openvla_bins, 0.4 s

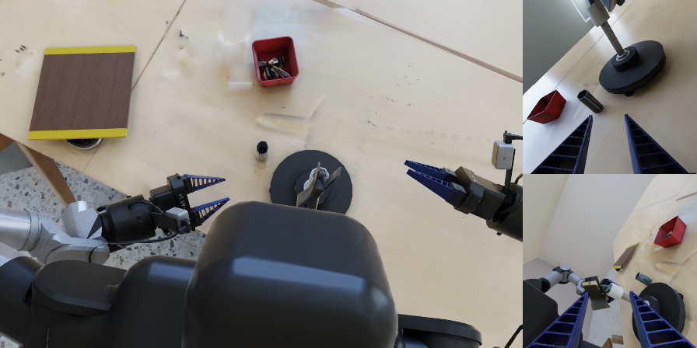R 267 -11 783, -89 -46 7, 23 -30 92, 55. L -80 35 921, 91 -28 30, 18 93 33, 43. Camera 983, 0 -22 -98

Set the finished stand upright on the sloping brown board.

128 128 128 128 128 128 138 172 123 117 85 149 156 103
